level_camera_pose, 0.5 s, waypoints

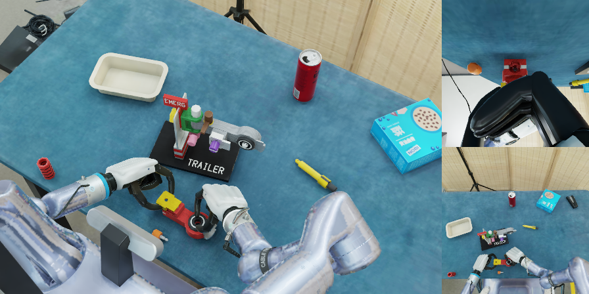R -51 1100 530, -75 64 -15, -15 6 99, 20, tips -22 95 110, -42 111 137, -31 76 72, -48 78 65, -63 79 55. L -125 1088 577, 74 49 -45, 53 -2 85, 36, tips 10 92 118, 31 121 140, 28 79 84, 44 75 72, 59 76 62. Camera 1135, 0 83 55, 100 0 0
R487775382425564485485506599020t500500500i500500500m500500500r500500500l500500500 L469772394574549455553498585036t500500500i500500500m500500500r500500500l500500500

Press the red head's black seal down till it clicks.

R487776382425564484485507599018 L472772393575549455553498585000
